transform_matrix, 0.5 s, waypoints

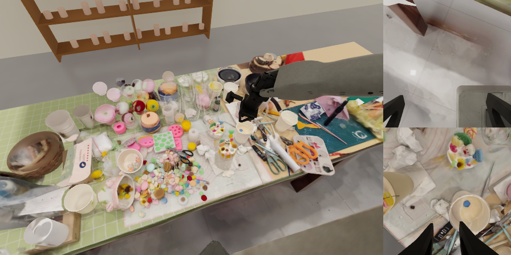R 433 -519 224, 18 9 -98, 50 -86 1, 28. L 327 330 21, 43 0 -90, 0 -100 0, 89. Base. Head -40 54. Camera 182 5 861, 44 -40 -80, -65 -76 2
right matrix: 0.846 0.502 0.178 0.433 0.494 -0.865 0.091 -0.519 0.199 0.010 -0.980 0.224; gripper: 0.028
left matrix: 0.905 -0.002 0.426 0.327 -0.002 -1.000 -0.001 0.330 0.426 0.000 -0.905 0.021; gripper: 0.089
base: 0.000 0.000 0.000
head: -0.696 0.935

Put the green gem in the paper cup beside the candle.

right matrix: 0.918 0.292 0.270 0.422 0.284 -0.956 0.067 -0.400 0.277 0.015 -0.961 0.256; gripper: 0.029
left matrix: 0.905 -0.002 0.425 0.327 -0.002 -1.000 -0.002 0.330 0.425 0.001 -0.905 0.021
